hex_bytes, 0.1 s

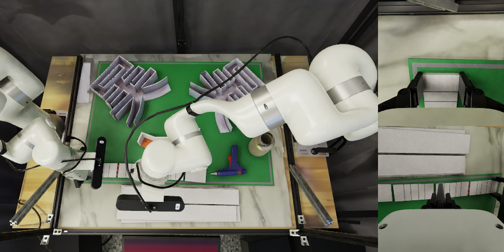R -137 801 120, -25 97 1, -97 -25 2, 16. L -403 955 163, 0 100 0, -1 0 100, 54. Camera 970, -1 94 34, 100 1 0

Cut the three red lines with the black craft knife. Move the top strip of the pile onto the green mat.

72A9008747C57FD7FEFFF800800800800800800864
